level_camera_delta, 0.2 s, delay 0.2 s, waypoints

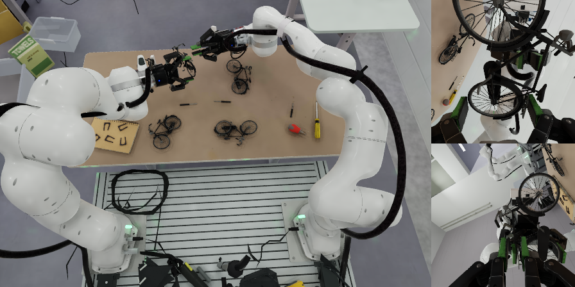R -88 832 785, -94 -3 -35, 10 93 -34, 17. L -97 851 713, 90 13 41, -7 -90 44, 76. Camera 1028, 0 91 41, 100 0 0

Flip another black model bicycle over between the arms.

R496500497500500500499 L500501501500500500460
